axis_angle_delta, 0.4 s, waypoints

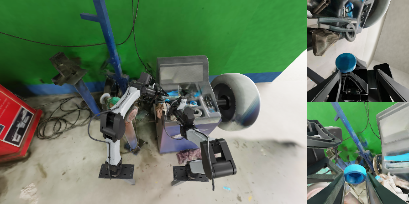R 384 -92 1030, 84 54 -2, 47 -75 -47, 32. L 395 -64 1061, 4 -87 -48, 20 -47 86, 55. Camera -120 -1 1676, 62 1 -79, 3 -100 0

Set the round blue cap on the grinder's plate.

right position: -0.4 0.1 0.7; rotation: -0.49 -0.68 0.54 2.1; gripper: 2.6
left position: 0.0 -1.0 -2.2; rotation: 0.48 0.84 -0.25 2.5; gripper: 5.5
